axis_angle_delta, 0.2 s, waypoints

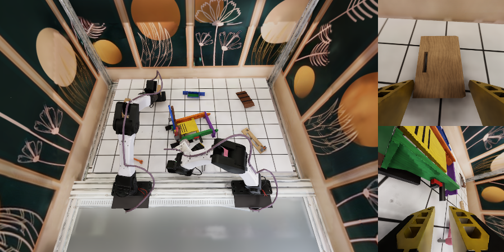R 206 -42 69, 84 -34 -41, 16 -57 81, 22. L 593 238 33, 68 6 -73, 8 -100 0, 92. Camera -182 3 951, 51 1 -86, -1 -100 -1

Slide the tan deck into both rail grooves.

right rotation: -0.84 0.34 0.41 0.1; gripper: 2.2
left position: 1.5 0.2 -0.4; rotation: 0.00 -1.00 0.01 1.4; gripper: 9.3
